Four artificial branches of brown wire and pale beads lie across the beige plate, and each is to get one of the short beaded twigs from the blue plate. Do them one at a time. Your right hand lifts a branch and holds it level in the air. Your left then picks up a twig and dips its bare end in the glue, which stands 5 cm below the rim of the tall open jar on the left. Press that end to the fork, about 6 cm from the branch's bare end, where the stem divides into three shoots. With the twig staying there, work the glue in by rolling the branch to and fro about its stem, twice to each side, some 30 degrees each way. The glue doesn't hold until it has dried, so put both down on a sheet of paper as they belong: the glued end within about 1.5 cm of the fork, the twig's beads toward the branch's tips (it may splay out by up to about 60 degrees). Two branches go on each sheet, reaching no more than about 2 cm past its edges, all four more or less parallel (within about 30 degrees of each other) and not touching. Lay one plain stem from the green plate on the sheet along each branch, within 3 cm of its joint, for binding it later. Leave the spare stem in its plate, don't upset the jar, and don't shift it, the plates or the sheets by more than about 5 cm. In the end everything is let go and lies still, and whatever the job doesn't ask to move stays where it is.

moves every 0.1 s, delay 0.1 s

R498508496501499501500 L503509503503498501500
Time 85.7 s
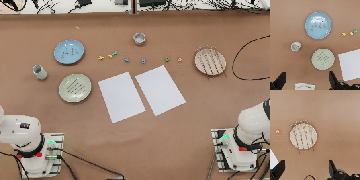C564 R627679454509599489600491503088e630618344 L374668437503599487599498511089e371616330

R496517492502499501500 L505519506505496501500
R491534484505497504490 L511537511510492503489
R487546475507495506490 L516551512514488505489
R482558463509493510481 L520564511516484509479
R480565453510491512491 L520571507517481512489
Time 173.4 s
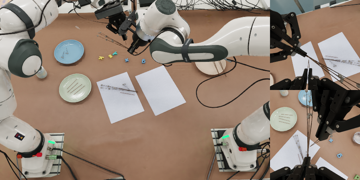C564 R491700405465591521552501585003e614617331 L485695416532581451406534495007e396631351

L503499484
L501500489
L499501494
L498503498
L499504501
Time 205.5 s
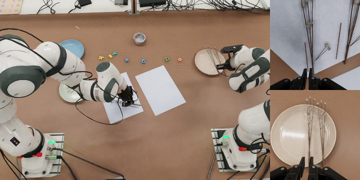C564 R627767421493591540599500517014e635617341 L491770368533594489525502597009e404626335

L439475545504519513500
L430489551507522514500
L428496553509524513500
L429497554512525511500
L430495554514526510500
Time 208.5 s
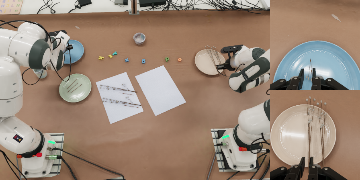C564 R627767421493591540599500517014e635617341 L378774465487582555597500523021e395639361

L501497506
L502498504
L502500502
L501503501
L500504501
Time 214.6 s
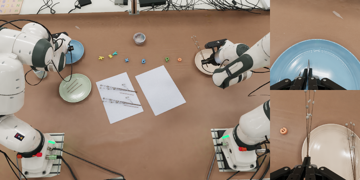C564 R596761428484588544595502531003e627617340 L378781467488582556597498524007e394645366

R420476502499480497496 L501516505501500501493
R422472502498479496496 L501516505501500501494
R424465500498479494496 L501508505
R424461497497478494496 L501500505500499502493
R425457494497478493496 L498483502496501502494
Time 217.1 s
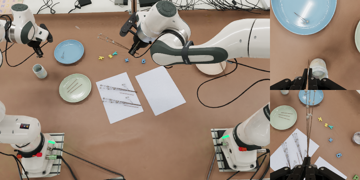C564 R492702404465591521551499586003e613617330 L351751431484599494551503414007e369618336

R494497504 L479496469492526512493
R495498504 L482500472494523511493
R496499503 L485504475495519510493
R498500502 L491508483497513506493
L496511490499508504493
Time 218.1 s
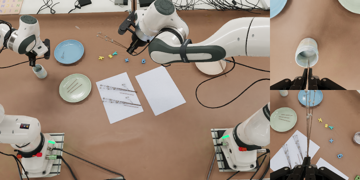C564 R490701405465591521553501585003e612617331 L344754419467594491521499402007e369617332

L501500504
L500500502
hold
hold
hold
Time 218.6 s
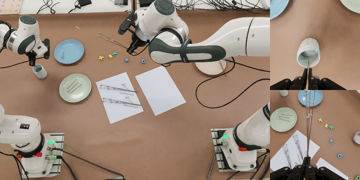C564 R490701405465591521553501585003e612617331 L343754420467594493520500402007e369617332

L502499500
hold
hold
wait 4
L500501502
L501504504
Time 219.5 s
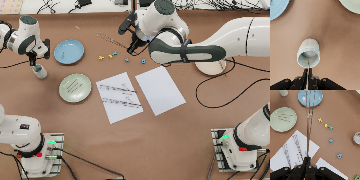C564 R490701405465591521552500585003e612617331 L344754421467594494520500402007e369617332

L501506505
L501507506
L502510506
L502513506
L502514506
L502517506
L502520506
L502520506
L502522506
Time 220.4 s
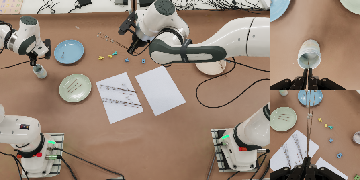C564 R490701405466592521553500585003e613617331 L344756421467594494520501402007e369617333

L502522506
L502520507
L501520506
L500520506
L500519506
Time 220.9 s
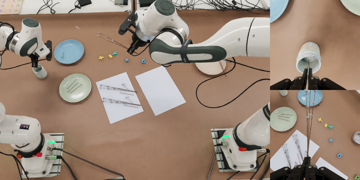C564 R490701405466592521553500585003e613617331 L345759421467594494519500402007e369618336

L499520506
L499521506
L499520506
L499521506
L499521506
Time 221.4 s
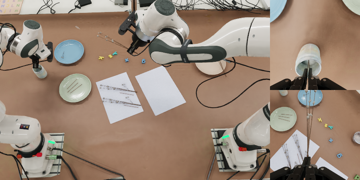C564 R490701405466592521553500585003e613617331 L345762421467594494519500402007e370619338

L499520506
L499519506
L499519506
L499518506
L499518506
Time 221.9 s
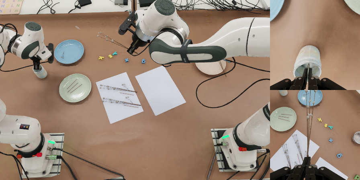C564 R490701405466592521553500585004e613617331 L345765421467594494519500402007e370620340

L499518506
L499518506
L499518506
L500518506
L500516504
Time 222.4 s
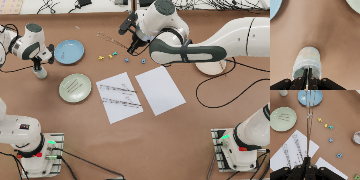C564 R490701405466592521553500585003e613617331 L345767421467594494519500402007e370620341

L501515503
L501513503
L500512504
L500512504
L500512504
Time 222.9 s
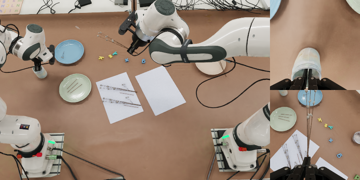C564 R490701405466591521553500585003e613617331 L345768420467594494519500402007e370621342

L500512504
L500511504
L499509504
L500500500
hold
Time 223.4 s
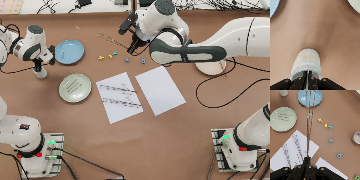C564 R490701405465591521553500585003e613617331 L345769420467594494520500402007e370621342

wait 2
L502489496499500499493
L503478492
L502466494498500498493
L502454496
L505438494497501496493
L509426491495502495493
L522420488495507492493
L534419486495513489493
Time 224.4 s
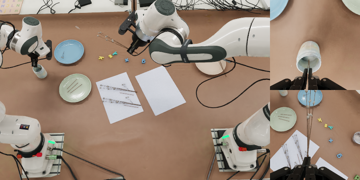C564 R490701405465591521553500585003e613617331 L345753421467594490520497402007e370617333

L548422487495521485493
L556426486495526482493
L559430488494528482493
L558432490493529483493
L558433492493529484493
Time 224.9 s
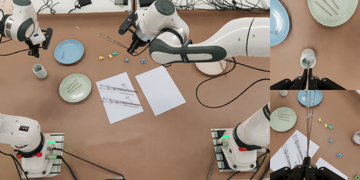C564 R490701405465591521553500585003e613617331 L362729421481598492492490401007e370613317

L559433494493530485493
L560433495493530485493
L561432494494530486493
L566434492494531485494
L571436491494532485494
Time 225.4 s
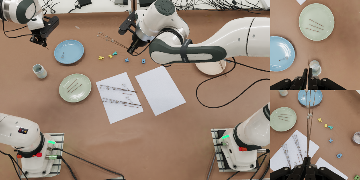C564 R490701405465591521553500585003e613617331 L382707422491599490457487411007e370612313

L578445489494533484494
L583453489494534484493
L587466490494533483494
L590477492494533483494
L591485495494532482494
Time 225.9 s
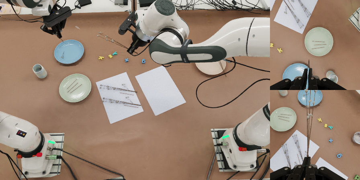C564 R490701405465591521553500585003e613617331 L410692420502599488426493433007e373613315

L592489496494531481494
L592490496493530480494
L591488495493529479494
L590486495492528478494
L589485495492527478494
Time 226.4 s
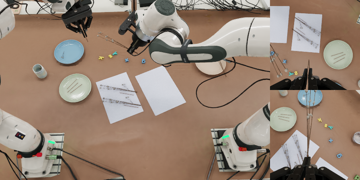C564 R490701405465591521553500585003e613617331 L442692420517596479408508461007e380616326

L588484496490526478494
L588483496489526479494
L586484496488525480494
L584485497488524481494
L569494496489520484494
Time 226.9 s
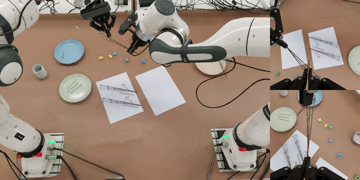C564 R490701405465591521553500585003e613617331 L471691419528589463404523484007e389623340

L556503495490517486494
L536505494493512488494
L521502493495509490494
L511492493497507491494
L507483494499505492494
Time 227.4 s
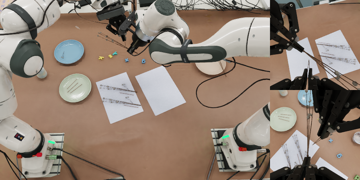C564 R490701405465591521553500585003e613617331 L483700419528584453404527492007e397632352

L507479494499504492494
L507478494499504492494
L506479493499504492494
L506480493499504492494
L504483493499503494494
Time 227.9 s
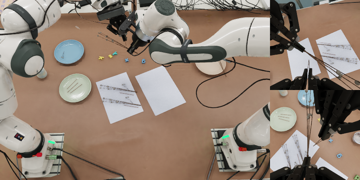C564 R490701405465591521553500585003e613617331 L485697419530583453405531494007e397632352

L500487494499502496494
L498492496
L497496498
L498500499
L499502499
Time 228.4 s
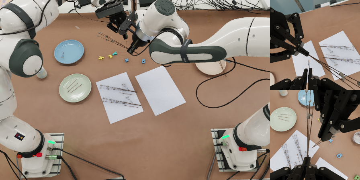C564 R490701405465591521553500585003e613617331 L485694418532581452406534496007e396632352

L500503498
L500503498
L500503498
hold
hold
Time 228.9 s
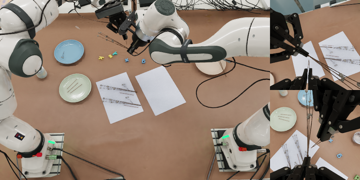C564 R490701405465591521553500585003e613617331 L485694417532581451406534496007e396631352

hold
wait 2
L500500493
L500500486
L500501484
L500500486
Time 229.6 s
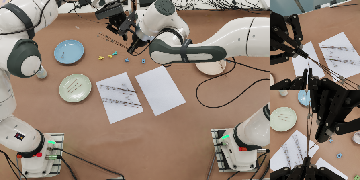C564 R490701405465591521553500585003e613617331 L485694415532581451406534495007e395630350

L499501491
L499503496
L500505500
L500507503
L501507504
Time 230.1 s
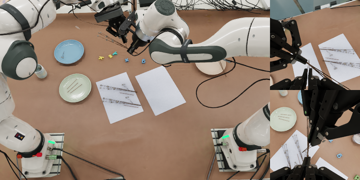C564 R490701405465591521553500585003e613617331 L485695412532581451406534495007e394628348

L502507505
L502507505
L502507505
L502506505e498504508
L502505505e498504508
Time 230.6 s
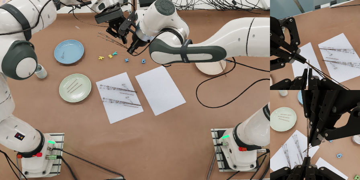C564 R490701405465591521553500585003e613617331 L485696412532581451406534495007e394628348

L502504505
L499505507
L499506507
L499506507
L500505506
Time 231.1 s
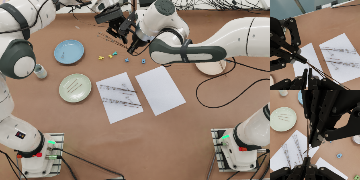C564 R490701405465591521553500585003e613617331 L485696413533581451407535495007e393628348

L501504505
L502501504
L502500504
R499498500 L501500504
R499498500 L501500502
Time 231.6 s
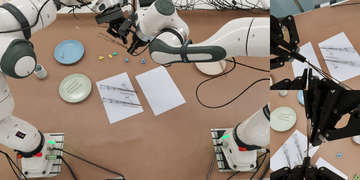C564 R490701405466592521553500585003e613617331 L485697414532581452406535496007e393629349

R499498500
R499498499
R498498499
R498498499
R498498499
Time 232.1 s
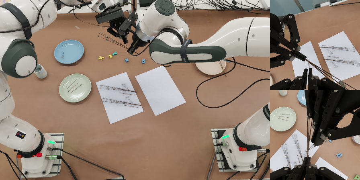C564 R491701405466592521553500585003e613617331 L485697414532581452406535496007e394629350

R498498499
R498498499
R499498499
R499498500
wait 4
R497499502496500503496 L500499500
R495499504492501505496 L500498500
R497502501485504510496
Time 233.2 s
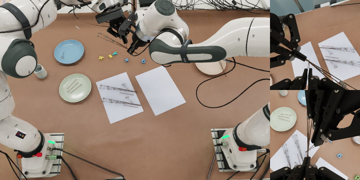C564 R490701405465591520553502585003e613617331 L485697414532581451406534495007e394629350

R501504499478507514496
R501504498475508517496
R502504497474509519496
R502503497476508517496
R503503497479507516496
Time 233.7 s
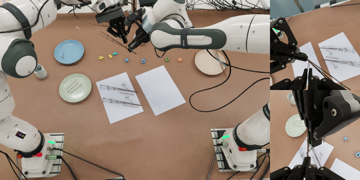C564 R489700404447585499556536575003e613617332 L485697414532581451406534495007e394629350

R503503496484505512496
R504502496488504509496
R502501498494503503496
R500499499499501499496
R500499499505499494496 Le495500503
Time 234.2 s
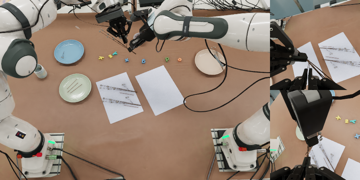C564 R489700405440580493555548568003e614617333 L485697414532581451406534495007e393629350

R501499499510497490496 Le494500504
R501499499515496486496
R501499500519495484496
R502500500523494482496
R502500500526492481496
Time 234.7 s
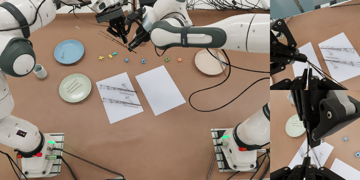C564 R489700405455589507555521581003e613617332 L485696414532581451406534495007e392629351

R506503499528492481496
R509505497529491480496
R508504497529492482496
R508504497528492483496
R508503497525493485496
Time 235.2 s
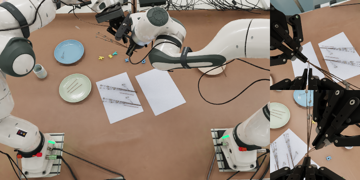C564 R489700407474588540544474586003e611617330 L485697414532581451406534495007e392629351

R508503497522494487496
R508503497517496490496
R507503497514498493496
R506502499506499496496
R504500500500500498496
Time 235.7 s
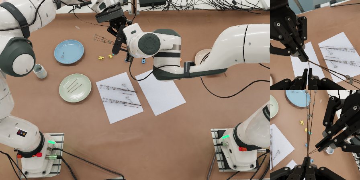C564 R489700407479579558533450580003e611617329 L485697414532581451406534495007e392629351

R504500501493502502496 Le495500503
R504500501489504504496 Le494500503
R503501500482506508496
R502502500477507511496
R502503499473509514496
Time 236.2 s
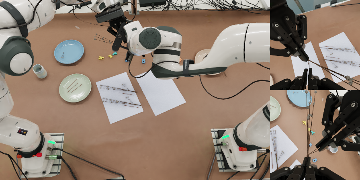C564 R489700406477585547540464584003e611617330 L485696414533581451406535495007e391630351

R502503499470510516496
R502503498468510518496
R502504498468511520496
R504505497468511520496
R505506496469511520496
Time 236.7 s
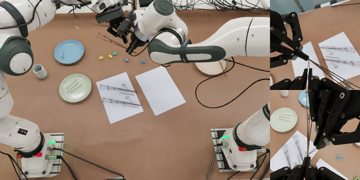C564 R489700405461591515553509584003e612617332 L485697414532581452406534495007e391630352

R505505496472510519496
R505504497475509518496
R505504497479508515496
R505503497482506513496
R505502497488504509496 L499499498
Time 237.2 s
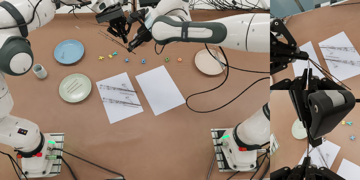C564 R488700404442581494556544570004e613617333 L485697414532581452406534495007e390630352

R505501498492502506496 L499499498e495501504
R504500499499501500496 L499499498e495501504
R503499500503500495496
R504500501509498490496
R505501501514497486496
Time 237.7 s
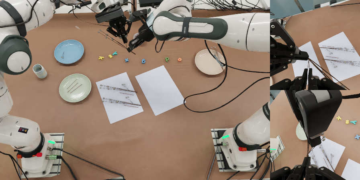C564 R488700404443582494555543571004e613617333 L485696414532581452406534495007e389630352

R505501502519495484496
R506501503523494482496
R506501503526493481496
R507501503528493480496
R509502501529492480496
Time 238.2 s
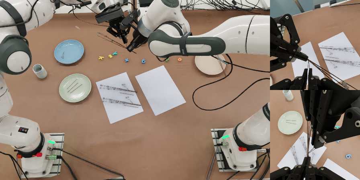C564 R489700405463591518552504585004e612617332 L485697414532581451406534495007e389630352

R512504500529492481496
R511504499528492483496
R511503499526493484496
R511503499523495487496
R510503499520496489496
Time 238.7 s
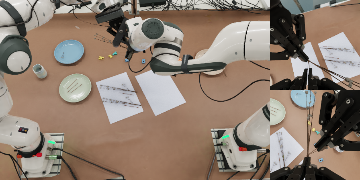C564 R489700406477584549538461584004e611617330 L485697414532581451406534495007e389630352

R510503499514498492496
R510503499509499494496 Le495501504
R508501500501501498496 Le495501504
R506500502495502501496
R507502502489505504496 L502501503
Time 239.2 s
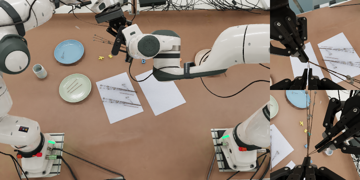C564 R488699406478579558533450580003e611617329 L485696413532581451406534496007e388630353

R507504500483506506496 L502502503
R506505500477507510496 L502502502
R505505499474508512496 L501502502
R504504498473509514496 L501501502
R504502497473509515496
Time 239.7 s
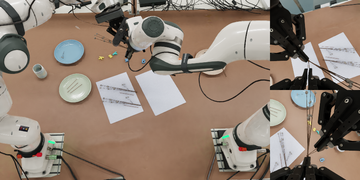C564 R489700406473589537545477586003e611617330 L485697414532581451406534495007e388630353

R504502497478507512496
R505503497484505509496
R505503497491503505496
R505503498495502502496
R506503498497502501496
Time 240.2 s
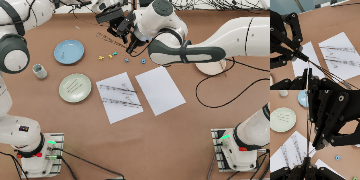C564 R489700406466591523551498586003e612617331 L485697414532581452406534495007e388630353

R506503498497502501496
R506503498497502501496
R506503498497502501496
R506503498
R506503498
R505503498
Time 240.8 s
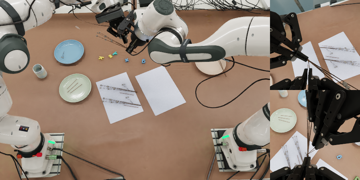C564 R489700406465591521553500585003e612617331 L485697414532582452406534495007e388630353

R505502498
R504501498 L500498499
R502501498 L501497499
L501497499
L501498499
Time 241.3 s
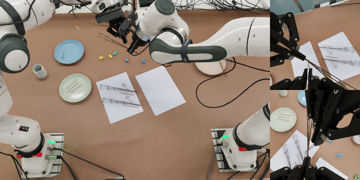C564 R490700405465591521553500585003e613617331 L485697414532582452406534495007e388630354

R499502500 L501498499
R498502501
R498501501
R498501501
R498501501
R498501501
R498501501
R498501501
R498501501
R498501501
R498501501
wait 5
